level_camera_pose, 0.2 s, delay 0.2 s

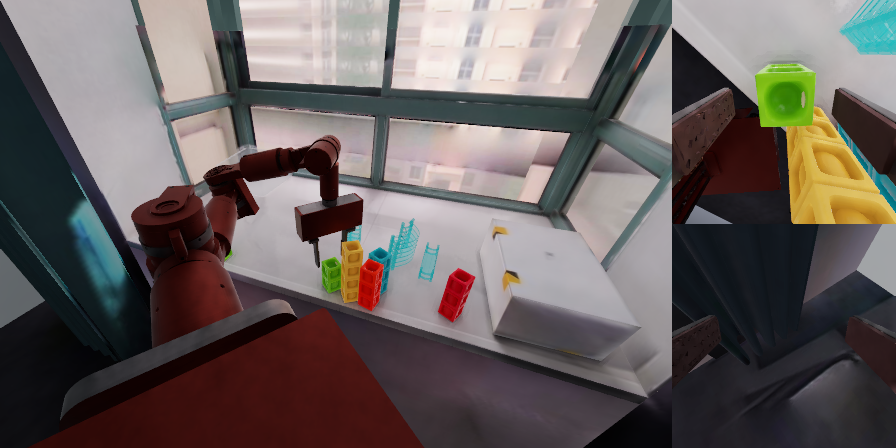R 690 688 -108, 65 65 40, 53 0 -85, 94. L -12 481 565, 1 100 0, 89 -1 45, 70. Base. Head 58 33. Camera 589, 0 55 84, 100 0 0
R673672223565565540553500415094 L497620391501600500589499545070 B500500500 E500500

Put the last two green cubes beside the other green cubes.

L497625391501600500589499546070
